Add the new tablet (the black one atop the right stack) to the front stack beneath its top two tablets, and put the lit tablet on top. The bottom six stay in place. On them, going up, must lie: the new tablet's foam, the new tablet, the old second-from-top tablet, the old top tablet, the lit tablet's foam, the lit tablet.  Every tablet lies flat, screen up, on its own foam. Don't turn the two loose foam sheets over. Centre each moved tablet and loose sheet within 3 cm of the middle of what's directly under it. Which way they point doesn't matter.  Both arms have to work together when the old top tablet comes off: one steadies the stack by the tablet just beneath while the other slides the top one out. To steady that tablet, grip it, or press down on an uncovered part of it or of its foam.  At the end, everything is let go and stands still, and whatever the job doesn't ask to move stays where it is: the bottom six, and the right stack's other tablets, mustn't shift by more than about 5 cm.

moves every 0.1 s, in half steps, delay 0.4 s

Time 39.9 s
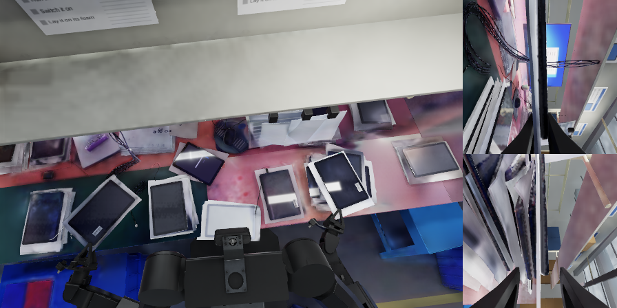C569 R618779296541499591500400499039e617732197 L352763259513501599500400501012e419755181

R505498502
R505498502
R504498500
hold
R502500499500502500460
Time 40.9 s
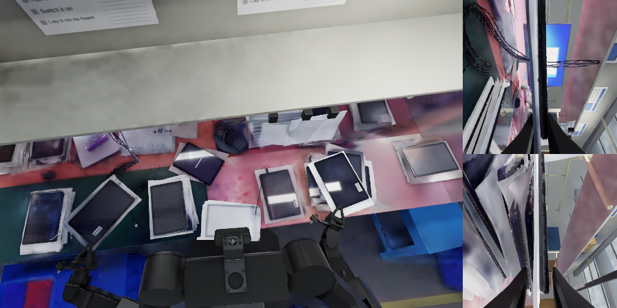C569 R619779299541499591500400499012e618733199 L352763259513501599500400501012e419755181

hold
hold
R500492496
R500482496
R498462494
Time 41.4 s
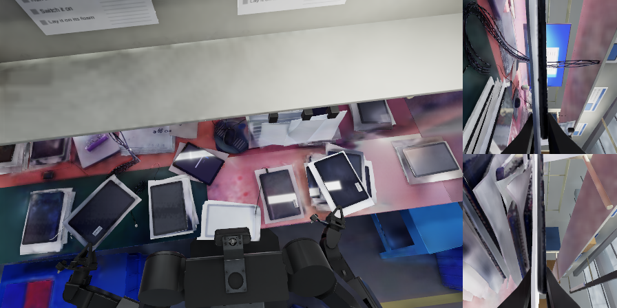C569 R620779299541499591500400499011e619731199 L352763259513501599500400501012e419755181

R497442492
R499438496
R498442505506498500490
R496452512509498501490
R495458517511498500490
R495464515513498500490
R497464514512498498490
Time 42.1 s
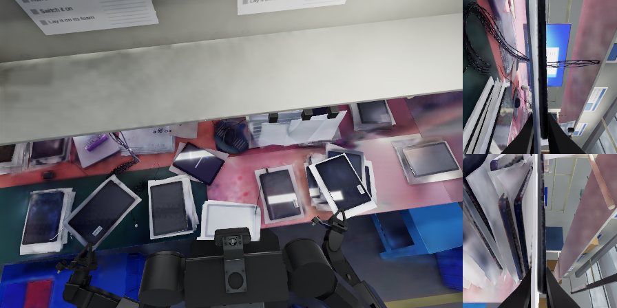C569 R620775295542505591500400505011e621726197 L352763259513501599500400501012e419755181

R497464514511498500490
R497466514511498500490
R496470512510498498490
R498484507
R498492505
R500494504
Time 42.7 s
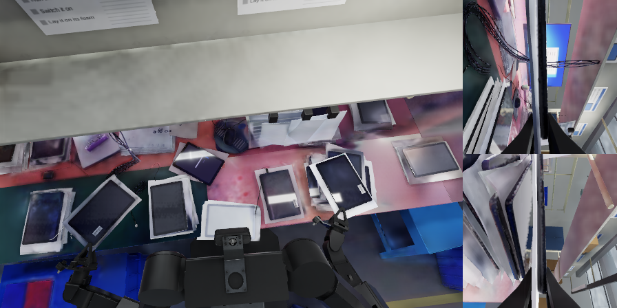C569 R620772296541503591501400503011e622724197 L352763259513501599500400501012e419755181

R500494504
R500494504
R499496503
hold
hold
hold
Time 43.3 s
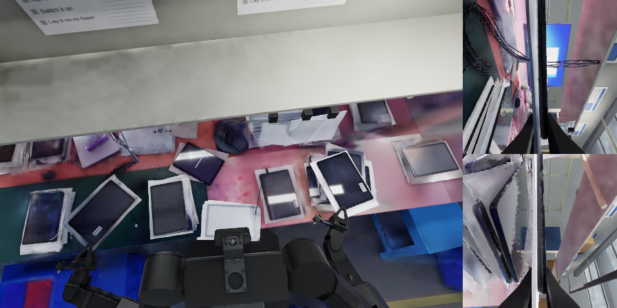C569 R620770297541501591500400501011e622724197 L352763259513501599500400501012e419755181

hold
R492500501500496500490
R483500500500492500490
R461502497498480501490
R440506494498472501490
R412512487494460502490
R399518481493454505490
R388518479492446503490
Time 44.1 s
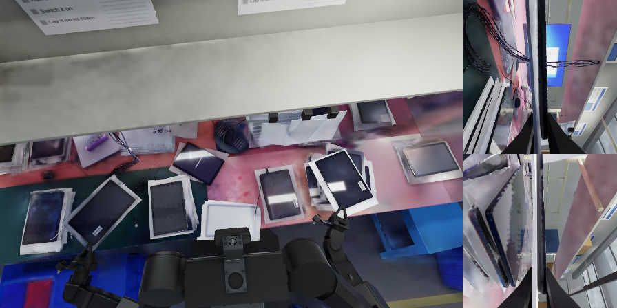C569 R617768298536498593499400498011e623724198 L352763259513501599500400501012e419755181

R386516480492446503490
R384514481494446502490
R383512483494446502490
R378512492497448503490
R375508497497448503490
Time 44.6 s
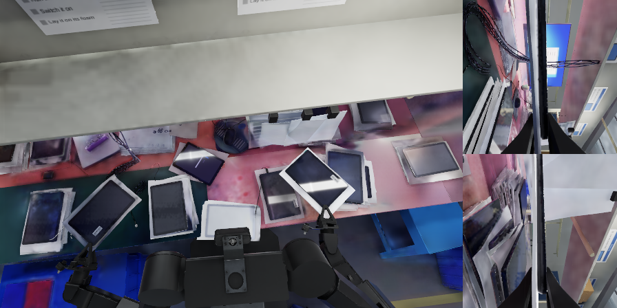C569 R593768298494499600499400499011e626722202 L352763259513501599500400501012e419755181

R370508499498448505490
R368508500498448505490
R368508506498452505490
R368508506496454506490
R369506508496456506490
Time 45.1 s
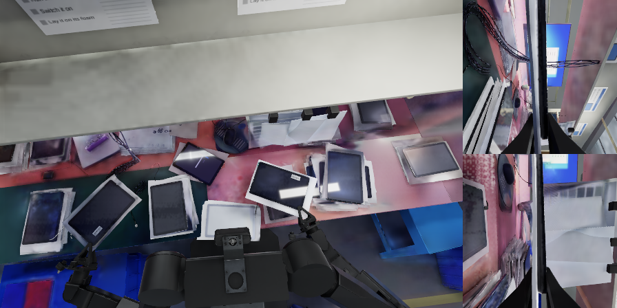C569 R565770297449501586498400499011e629725213 L352763259513501599500400501012e419755181

R365506509496460508490
R366504513499462509490
R367506515497464510490
R370514518496466506490
R372522517495466504490
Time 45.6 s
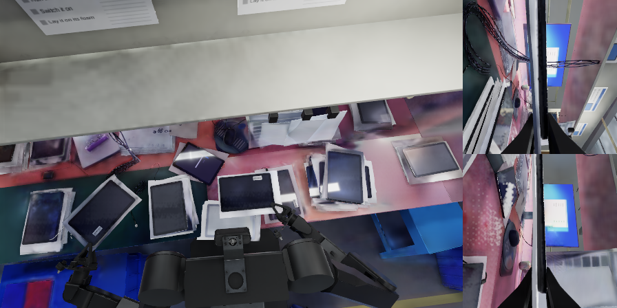C569 R532773302417502555496400499011e623740230 L352763259513501599500400501012e419755181

R372520517493464505490
R369520516493464505490
R370520518495464504490
R368522517492464503490
R368524517492464501490
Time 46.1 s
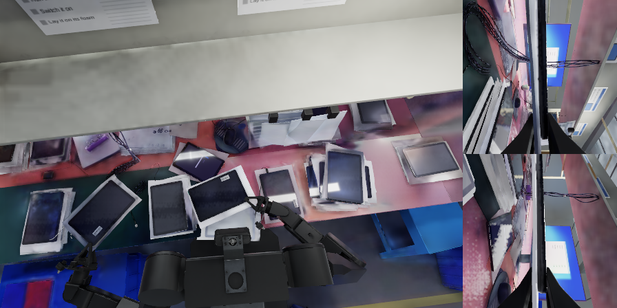C569 R503775308404501527498400498011e608756250 L352763259513501599500400501012e419755181

R367524515494464502490
R367524515494464502490
R367526515494464500490
R373528508493470498490
R379532502491476499490
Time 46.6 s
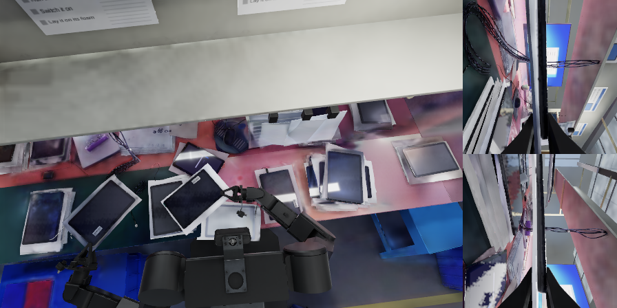C569 R478777314400500499500400497011e588763270 L352763259513501599500400501012e419755181

R396534485491486499490
R409538474490492497490
R440538469493494498490
R458538473493496498490
R473534478494496500490
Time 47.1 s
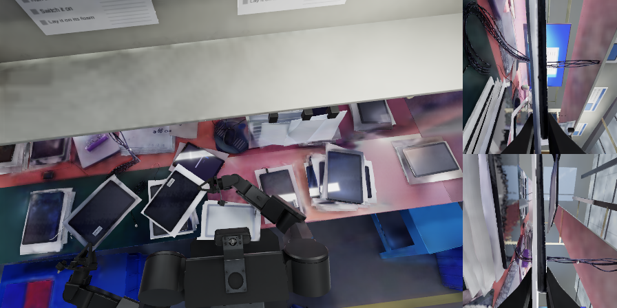C569 R450782319403500478501400497011e562764287 L352763259513501599500400501012e419755181

R478534480496496500490
R478534480493496498490
R479532478494496500490
R479524478494496502490
R480526480493498498490
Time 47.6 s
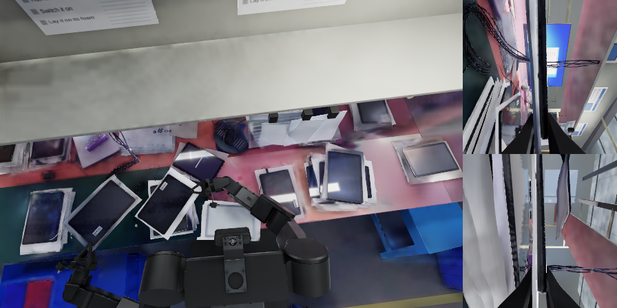C569 R446789317403501477500400498011e554764288 L352763259513501599500400501012e419755181

R482524481492498496490
R486520480493496498490
R484516480493496498521
R485516482492498496521
R487516481494498496518
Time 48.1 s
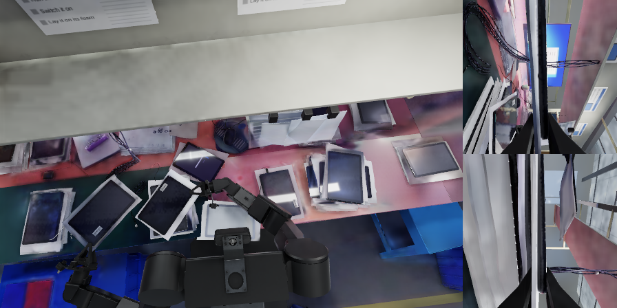C569 R445792317403500476501400497011e551765288 L352763259513501599500400501012e419755181

R488516479495498498500e491496505
R492514484495498498500e495496504
R497518486496496495500
R509512495
R516512498
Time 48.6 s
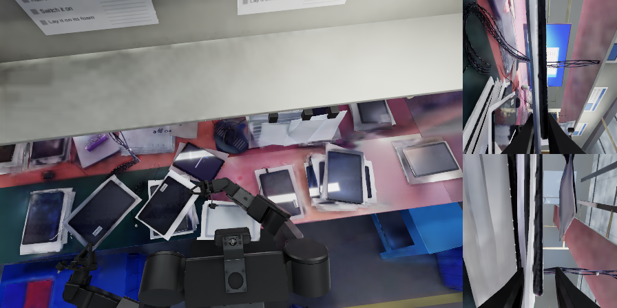C569 R443791317403498477503400499031e550764288 L352763259513501599500400501012e419755181

R534508505
R546508509
R559508515
R553502510
R546496509
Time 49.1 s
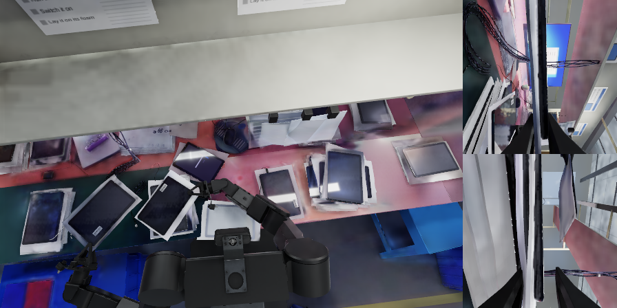C569 R444792315403499474501400499031e551764289 L352763259513501599500400501012e419755181

R547496511
R561498516
R573498518
R576498508501508502500
R571494495501510502500
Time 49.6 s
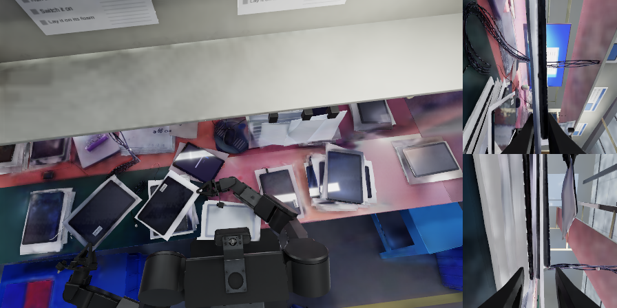C569 R456794318404501474499400500031e561763288 L352763259513501599500400501012e419755181

R573488460499516503500
R576484440500524504500
R587478413500528504505
R589478401500530504505
R590466397502528506505
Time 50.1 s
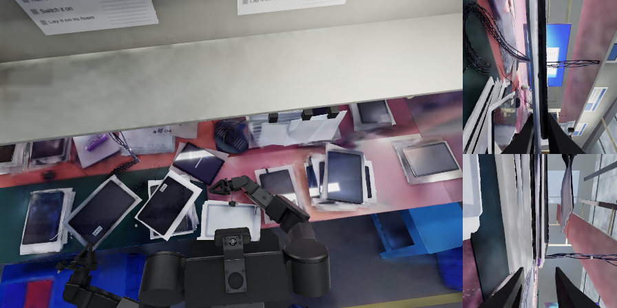C569 R471794319402502481499400500031e575763281 L352763259513501599500400501012e419755181

R590466403502530506500
R589466406502532506500
R590472403499532503500
R590480403497530503500e577442402
R591486407499528503500e565438410
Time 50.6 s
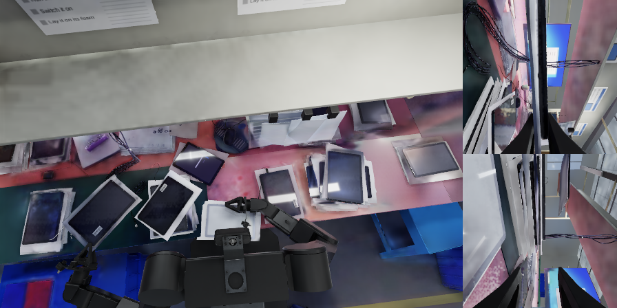C569 R495792297401501513499400499037e601760254 L352763259513501599500400501012e419755181

R594508412498526501505
R595524416496526501505
R592548426495522498500
R593568434495518493500
R579566448495514493500
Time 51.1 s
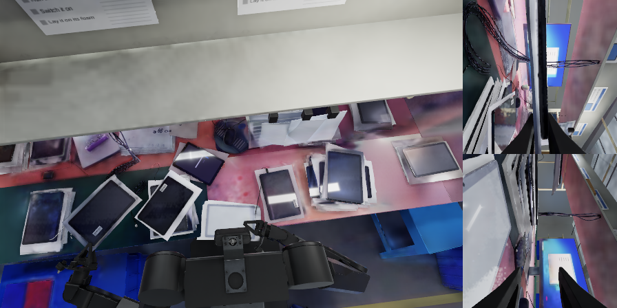C569 R515789277407497536502400498039e615751233 L352763259513501599500400501012e419755181

R566560459495512493500
R543538473497510497500
R530526483497508499500
R516510492
R510506498
